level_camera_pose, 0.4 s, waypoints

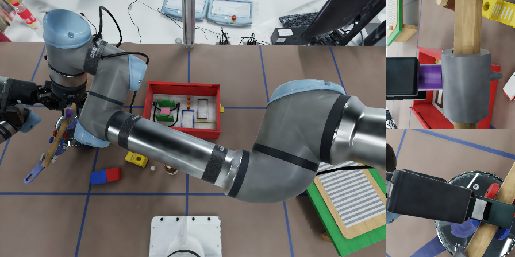R -382 520 258, -49 86 -12, 79 50 35, 36. L -401 565 323, 86 50 11, -49 87 -12, 23. Camera 788, 1 93 36, 100 -1 0
R404630315451586488579550535036 L400641331586550511451587488023

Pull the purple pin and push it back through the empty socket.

R403631314451586487579550535037 L400641331586550511452587488000
